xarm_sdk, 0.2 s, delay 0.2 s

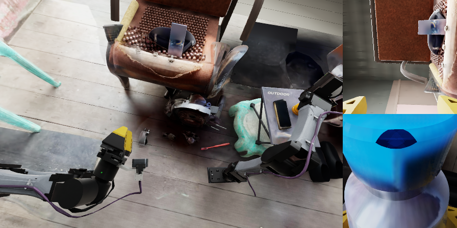R 320 -741 469, 22 -87 -44, -95 -29 8, 59. L 130 96 597, 91 -42 6, 6 -1 -100, 56. Camera 14 -3 1057, 36 -7 -93, -3 -100 7
right.set_servo_cartesian([319.8, -740.5, 469.3, 169.7, -63.7, -64.0])
right.set_gripper_position(538)
left.set_servo_cartesian([129.6, 96.2, 596.7, -86.5, 1.0, -114.6])
left.set_gripper_position(509)

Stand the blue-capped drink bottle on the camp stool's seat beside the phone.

right.set_servo_cartesian([329.8, -745.6, 471.7, 177.1, -66.4, -69.3])
right.set_gripper_position(166)
left.set_servo_cartesian([129.6, 96.1, 596.7, -86.4, 0.9, -114.6])
left.set_gripper_position(513)
